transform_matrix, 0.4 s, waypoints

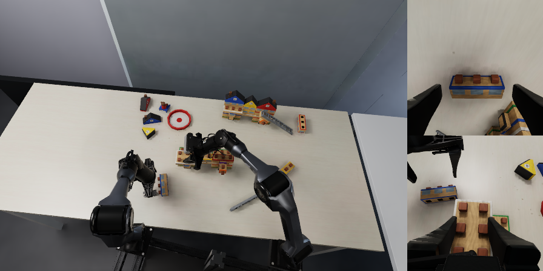R 328 139 128, -5 70 -72, 100 6 -1, 45. L 214 266 64, 7 -25 -97, 97 26 0, 97. Camera -120 43 1056, 51 3 -86, 10 -99 3
right matrix: -0.040 0.998 -0.047 0.328 0.715 0.062 0.696 0.139 0.698 -0.006 -0.716 0.128; gripper: 0.045
left matrix: -0.252 0.965 0.066 0.214 0.932 0.261 -0.253 0.266 -0.261 -0.003 -0.965 0.064; gripper: 0.097

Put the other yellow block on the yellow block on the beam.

right matrix: -0.039 0.999 0.002 0.333 0.719 0.027 0.694 0.102 0.694 0.029 -0.720 0.170; gripper: 0.069
left matrix: -0.254 0.965 0.066 0.214 0.931 0.262 -0.253 0.266 -0.261 -0.003 -0.965 0.064
